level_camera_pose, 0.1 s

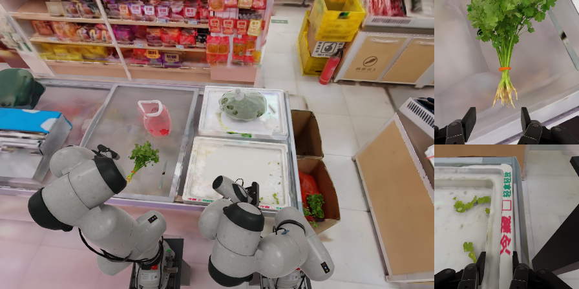R 219 1213 398, 64 77 -6, -10 0 -100, 37. L -551 1087 536, 13 97 23, 87 0 -50, 61. Camera 1255, 0 83 55, 100 1 0
R555803349564577494490500400037 L362772384513597523587500450061

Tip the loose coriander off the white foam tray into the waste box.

R555803349564577494491500400057 L362772384513597523587500450062
